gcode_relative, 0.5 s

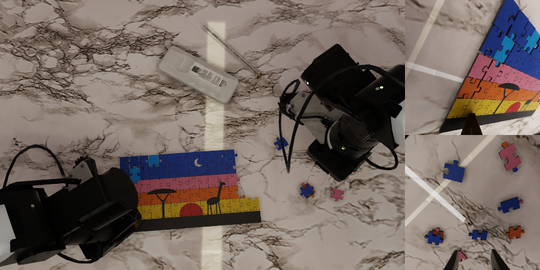R 239 -213 48, 2 4 -100, 73 -68 -1, 33. L 143 88 17, 20 -43 -88, 52 -71 47, 0. Camera -2 -4 859, 32 -1 -95, 2 -100 2

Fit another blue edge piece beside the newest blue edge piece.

T1 G91 G1 X0.0 Y0.3 Z-3.0 A-0.5 B-0.1 C-2.3 S33.4
